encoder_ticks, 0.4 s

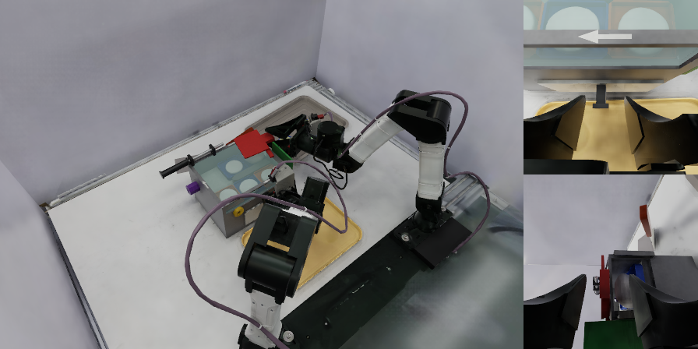R joints 27 108 42 62 12 85, 454 -88 166, 97 24 -7, -4 -12 -99, 58. L joints -60 99 48 6 -49 -36, 293 33 80, 89 -2 -46, -3 -100 -1, 55. Camera -154 415 903, 52 -39 -76, -61 -80 0
2350,3282,2531,2749,2183,3014,58,1360,3171,2590,2120,1490,1637,55

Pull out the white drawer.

2349,3282,2536,2758,2177,3011,58,1365,3165,2587,2115,1502,1632,55
